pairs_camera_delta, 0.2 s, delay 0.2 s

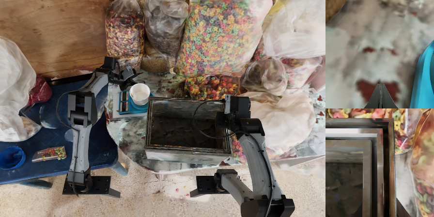R 272 41 845, 0 -8 100, 100 5 0, 19. L -170 -149 1100, 68 9 73, 35 83 -43, 0. Camera 943, 2 -47 -88

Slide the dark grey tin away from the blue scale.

R: position x=+40 y=+8 z=-5 rotation rx=+0.3 ry=-1.3 rz=-2.3 grip=-19 | L: position x=+16 y=+16 z=+23 rotation rx=-0.7 ry=+0.7 rz=+1.7
